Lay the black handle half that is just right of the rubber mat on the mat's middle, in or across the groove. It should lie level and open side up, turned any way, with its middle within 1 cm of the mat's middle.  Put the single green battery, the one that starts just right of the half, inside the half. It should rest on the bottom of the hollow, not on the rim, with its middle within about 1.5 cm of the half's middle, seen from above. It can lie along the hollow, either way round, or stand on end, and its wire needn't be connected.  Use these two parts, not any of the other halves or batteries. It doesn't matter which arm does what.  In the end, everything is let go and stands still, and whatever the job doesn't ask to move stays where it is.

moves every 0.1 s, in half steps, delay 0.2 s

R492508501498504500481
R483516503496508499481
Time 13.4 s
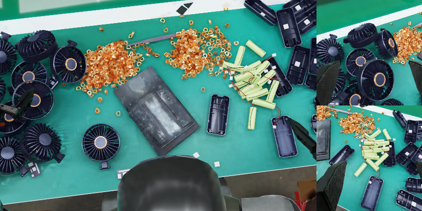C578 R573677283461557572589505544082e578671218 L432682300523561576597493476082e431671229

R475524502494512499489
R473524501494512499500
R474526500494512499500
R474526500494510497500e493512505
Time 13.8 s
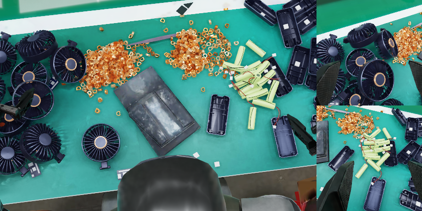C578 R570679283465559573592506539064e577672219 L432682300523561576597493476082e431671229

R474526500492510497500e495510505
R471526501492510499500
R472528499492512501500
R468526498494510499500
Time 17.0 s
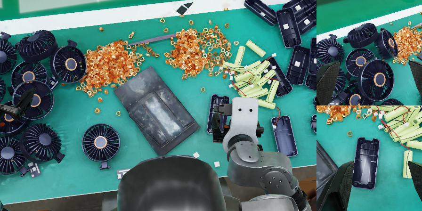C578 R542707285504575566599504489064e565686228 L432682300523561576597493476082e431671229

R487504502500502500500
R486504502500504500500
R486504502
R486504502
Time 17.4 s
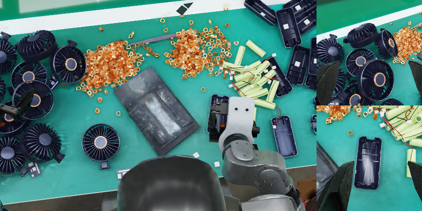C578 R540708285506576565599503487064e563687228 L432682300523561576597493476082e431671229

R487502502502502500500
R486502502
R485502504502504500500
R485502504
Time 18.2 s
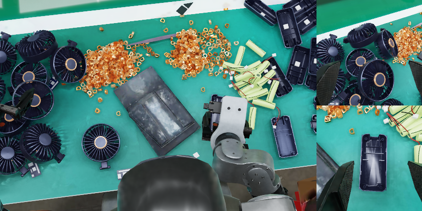C578 R538711285511577563598502481064e558689229 L432682300523561576597493476082e431671229

R490496500
R490494500
R490494500
R490494500
R490494500
R490494500
R490494500
R490494500
R492494501
R494496501
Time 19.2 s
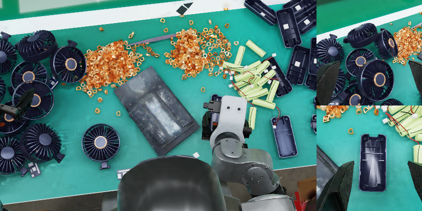C578 R538711285511577563598501481064e558690229 L432682300523561576597493476082e431671229

R496498501
hold
hold
hold
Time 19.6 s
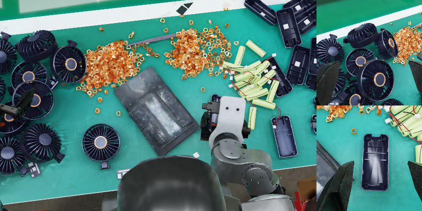C578 R537710285510577563598502482064e558690229 L432682300523561576597493476082e431671229

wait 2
R499506504
R499514506502502500500
R499522506
R501524504498504500500
R502522502498504498500
R502516500
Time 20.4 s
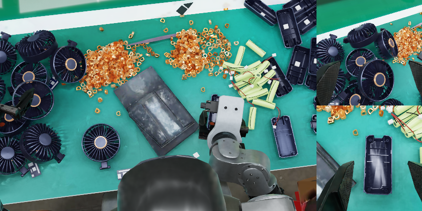C578 R536712286510576564598503481064e557690228 L432682300523561576597493476082e431671229

R502514500
R502516500
R502518498e492502490
R502518498e492502490
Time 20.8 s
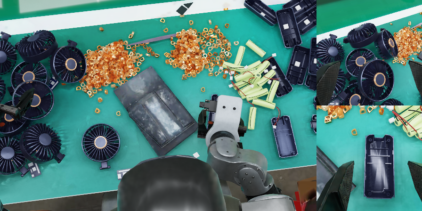C578 R536714287511576564598503480064e557690228 L432682300523561576597493476082e431671229

R504516499
R504516499
R502516498498502500500
R502516498
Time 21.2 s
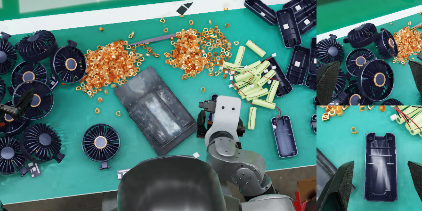C578 R536717287511576564598503480064e556690227 L432682300523561576597493476082e431671229

R502514498
R503516496
R503516496
R503516496
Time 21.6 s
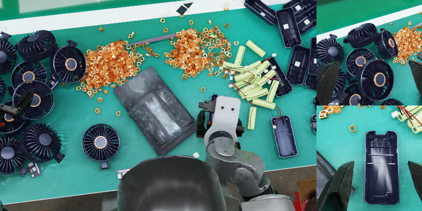C578 R536719287511576564598503479064e556690226 L432682300523561576597493476082e431671229

R505514497
R505512497498500498469
R505508497498500498469
R503506496498500498481
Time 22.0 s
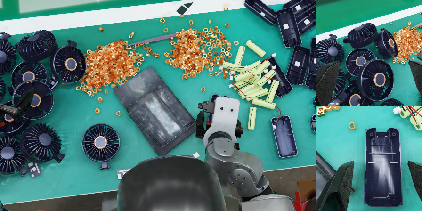C578 R536721287511576564598504479052e556690226 L432682300523561576597493476082e431671229

R503504496498500498490
R503504496498500498490
R503506496498500500490
R503504496
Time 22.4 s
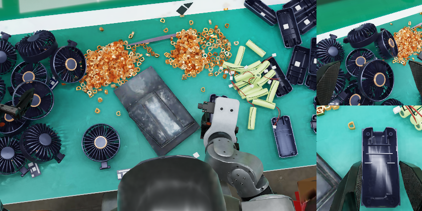C578 R536721287511576564598503479043e556690226 L432682300523561576597493476082e431671229

R503506496
R503506496
R503506496
R503506496
R503504496
R503504496
R503504496
R503504496
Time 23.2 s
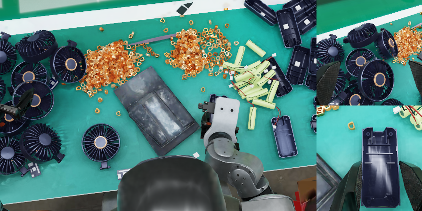C578 R536721287511576564598504479043e556690226 L432682300523561576597493476082e431671229

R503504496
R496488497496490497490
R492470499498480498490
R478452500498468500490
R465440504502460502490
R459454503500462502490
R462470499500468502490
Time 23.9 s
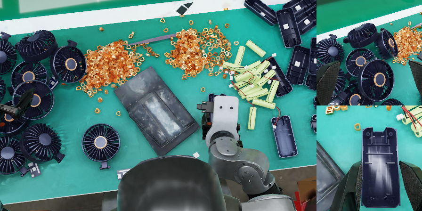C578 R534715288502576565600502494043e558690230 L432682300523561576597493476082e431671229

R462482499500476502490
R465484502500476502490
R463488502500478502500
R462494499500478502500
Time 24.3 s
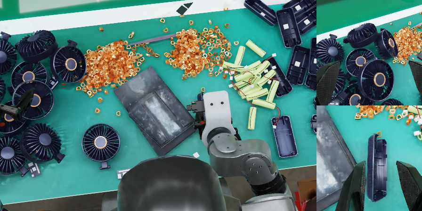C578 R529711289493576564600502509034e559690235 L432682300523561576597493476082e431671229

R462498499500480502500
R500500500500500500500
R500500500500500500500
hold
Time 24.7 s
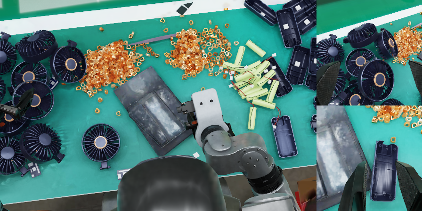C578 R524710289486576563598501520033e558690239 L432682300523561576597493476082e431671229

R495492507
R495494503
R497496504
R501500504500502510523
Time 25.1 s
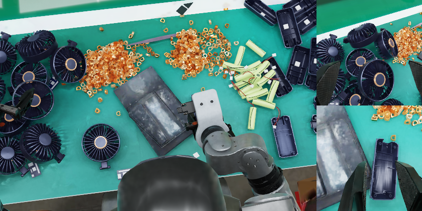C578 R525710289486577562598501520033e559690238 L432682300523561576597493476082e431671229

R507502507499506520523
R516504513499510528513
R515502517498512532500
R515500517499512528500
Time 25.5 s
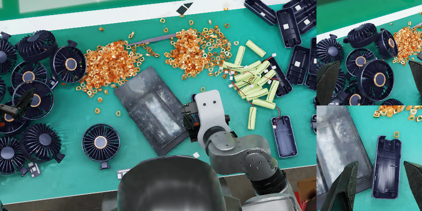C578 R525712288481577560598509519054e560689236 L432682300523561576597493476082e431671229

R513502517499512528500
R514504515499510528500
R514504515500510526500
R508504512501508516500
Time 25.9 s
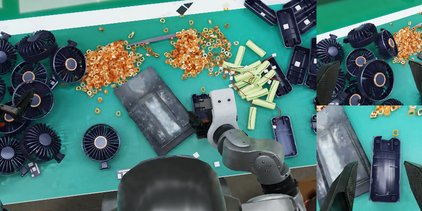C578 R527714289471575559595527513055e563688232 L432682300523561576597493476082e431671229

R505504509503506507500
R501506508
R497506506
R497508506502502502500
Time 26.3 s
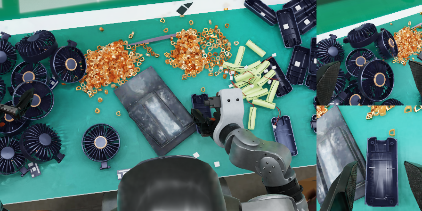C578 R528716290467573560593535509055e564687229 L432682300523561576597493476082e431671229

R497508504
R499508504
R497506504
R497506504
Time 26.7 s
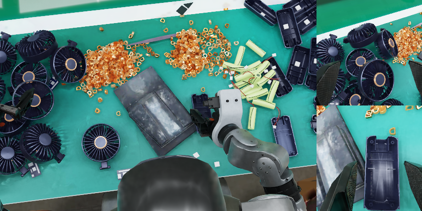C578 R527718290466572560593536509055e563687228 L432682300523561576597493476082e431671229

R495506503
R495508503
R495506503
R497504504502500502475
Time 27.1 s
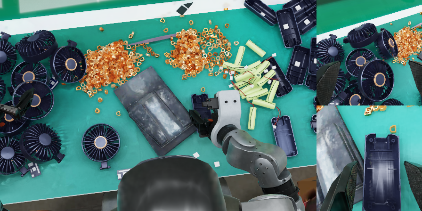C578 R527719290466572560593536509055e563687228 L432682300523561576597493476082e431671229

R497500504502500502475
R499498504502500502485
R497496504500500502487
R499496504500500500487
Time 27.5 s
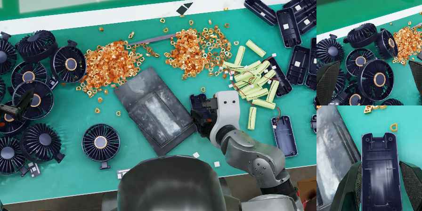C578 R527720290466572560593536509043e563687228 L432682300523561576597493476082e431671229

R499496504500502500487
R500496502
R500496502
R500496502
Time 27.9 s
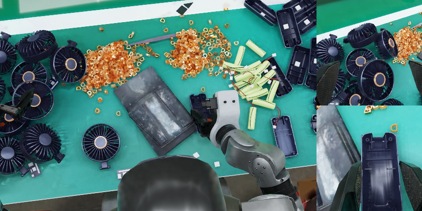C578 R527720290466572560593536509043e563687228 L432682300523561576597493476082e431671229

R500496502
R500496502
R500496502
R500496502
R500496502
hold
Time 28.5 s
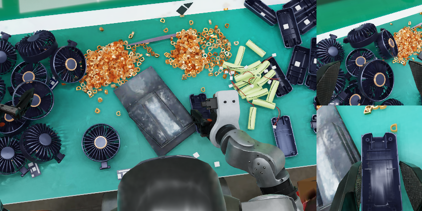C578 R527720290466572560593536508043e563687228 L432682300523561576597493476082e431671229

hold
hold
hold
hold
hold
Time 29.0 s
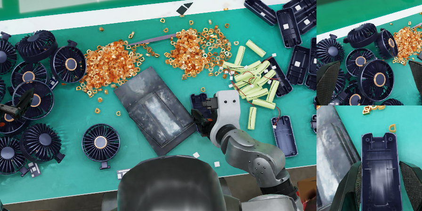C578 R527720290467573560593536508043e563687228 L432682300523561576597493476082e431671229

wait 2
R494484501503492496490
R490468500505484493490
R477454502507474485490
R471448501507470481490
R466462498507472483490
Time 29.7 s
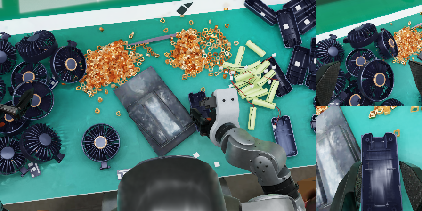C578 R526717291465572560593533514043e563687230 L432682300523561576597493476082e431671229

R470480495504476487490
R470490497502480488490
R470492497502482488490
R470498497502484488490
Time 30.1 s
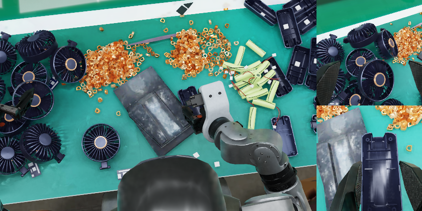C578 R521710292463572558593524530043e562688239 L432682300523561576597493476082e431671229

R468504498502484490490
R465506500502484490490
R469508501502486490490
R473506501502488488490e495494532
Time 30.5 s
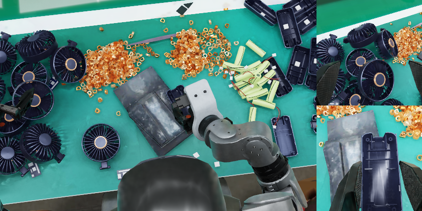C578 R514708292460573556589518541043e560688245 L432682300523561576597493476082e431671229

R477508504502488490490e497492532
R477508504501490492490
R478508500501492494490
R481506505503492492490
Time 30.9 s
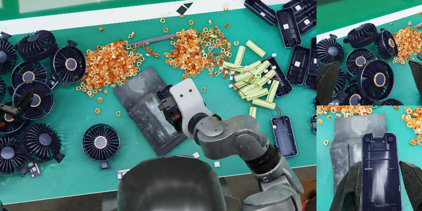C578 R510708293460574554587512547043e558688249 L432682300523561576597493476082e431671229

R485506505503494492490
R488506508503494492490
R491504507503496492490e499492520
R490504508503496494490e501492520
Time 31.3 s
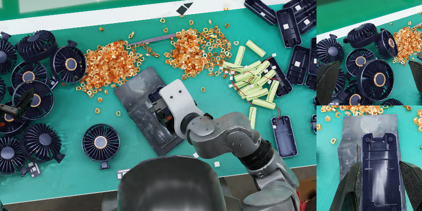C578 R506709292459575552585510552043e556688252 L432682300523561576597493476082e431671229

R489504506501496496490
R491504505
R491502505503496496490
R491504505503496496490
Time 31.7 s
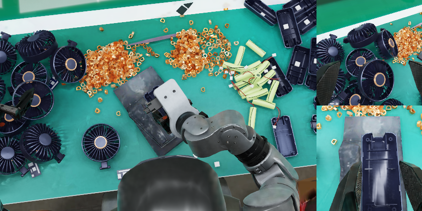C578 R505710293459575552583507555043e556687254 L432682300523561576597493476082e431671229

R491504507503496494490
R492504509503496494490
R492504509503496494490
R492506509503496494490
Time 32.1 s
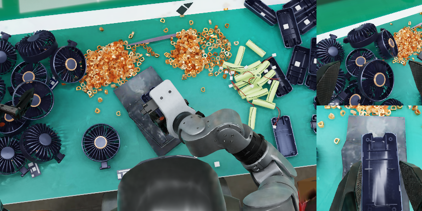C578 R503710292459576551582506557043e555687255 L432682300523561576597493476082e431671229

R490506508503496494490
R492506509505496495490
R494504509
R499502508
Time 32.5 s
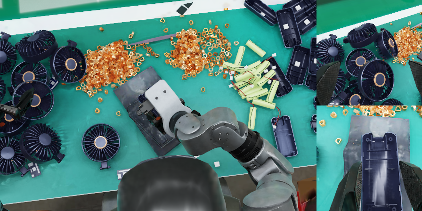C578 R501711293459576550580504560043e554687257 L432682300523561576597493476082e431671229

R500498510
R501498508
R501498508
R501498508
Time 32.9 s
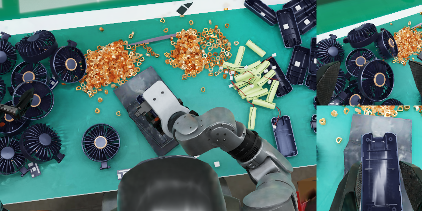C578 R501711293459576550579503561043e553687257 L432682300523561576597493476082e431671229

R501498508
R501498508
R501498508
R501498506
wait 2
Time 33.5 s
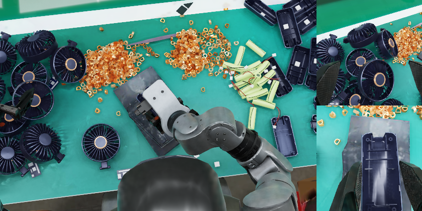C578 R501711293459576551580502561043e553686257 L432682300523561576597493476082e431671229

hold
R500504502
R500508502
R498510502
R500512500
R500512500
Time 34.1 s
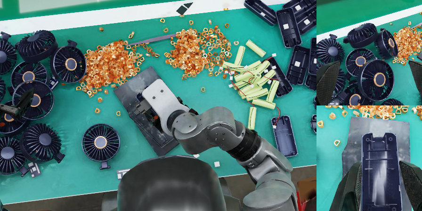C578 R500712294459576551579502561043e553686257 L432682300523561576597493476082e431671229

R500512500
R502514500
R502514498
R502516498
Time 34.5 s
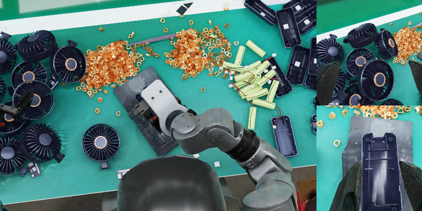C578 R500713294459576551579503561043e553687257 L432682300523561576597493476082e431671229

R502512500
R504510501
R504510501
R504508501500502498514
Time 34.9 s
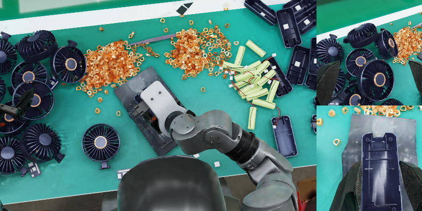C578 R499715294459576551579503561043e554687257 L432682300523561576597493476082e431671229

R504506499498502498511
R504504499498502500508
R504504499
R504502499
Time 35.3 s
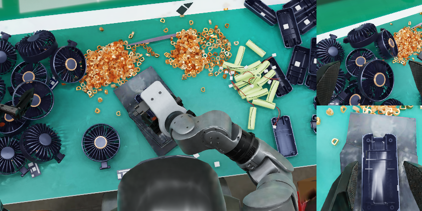C578 R500716294459576551580502560053e554687256 L432682300523561576597493476082e431671229

hold
hold
hold
hold
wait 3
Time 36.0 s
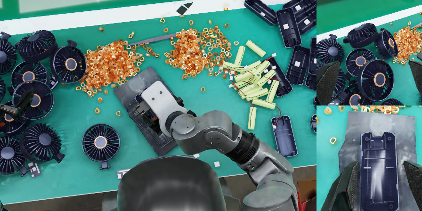C578 R500716294460576551580503560053e553687256 L432682300523561576597493476082e431671229

R500476500500510500500
R502452500500518500500
R513456496500520500500
R527474495500516500500
R534488494500516500500
R532490493500516500500
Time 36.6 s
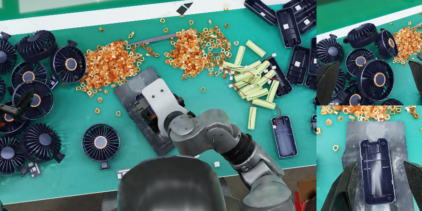C578 R501710294465576555586503551053e550688255 L432682300523561576597493476082e431671229

R532490493500516500500
R525492494500512500500
R525496494500510500480
R527500495500510500480e524498488
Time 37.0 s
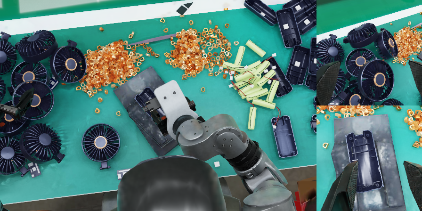C578 R507708292471576559590502543053e552689252 L432682300523561576597493476082e431671229

R532502493500512500488e527496484
R530502493500512502500
R526502490497510504500
R531500495500512502500
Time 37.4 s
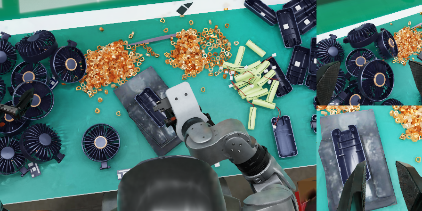C578 R513708292476576561593501536034e556689249 L432682300523561576597493476082e431671229

R533500496500512500500
R519500495500508500500
R521502496500508500500
R525502494500510500500
